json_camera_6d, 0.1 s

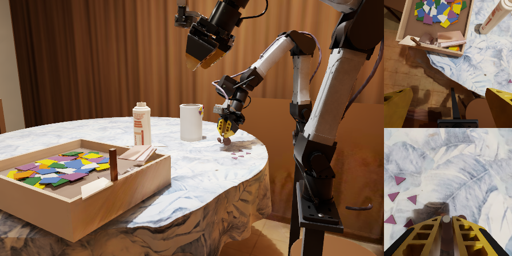R 123 22 1113, -40 89 -24, -78 -19 59, 11. L 17 -143 649, -47 81 34, 30 -21 93, 94. Camera 326, 0 -98 -22
{"right": {"position": [0.123, 0.022, 1.113], "rotation": [-0.478, -0.422, -0.771, -0.783, -0.193, 0.591], "gripper": 0.011}, "left": {"position": [0.017, -0.143, 0.649], "rotation": [-0.826, -0.543, 0.147, 0.303, -0.208, 0.930], "gripper": 0.094}}

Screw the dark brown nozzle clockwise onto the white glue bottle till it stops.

{"right": {"position": [0.125, 0.011, 1.106], "rotation": [-0.386, -0.625, -0.678, -0.796, -0.146, 0.588], "gripper": 0.000}, "left": {"position": [0.016, -0.143, 0.649], "rotation": [-0.826, -0.544, 0.147, 0.303, -0.208, 0.930], "gripper": 0.094}}
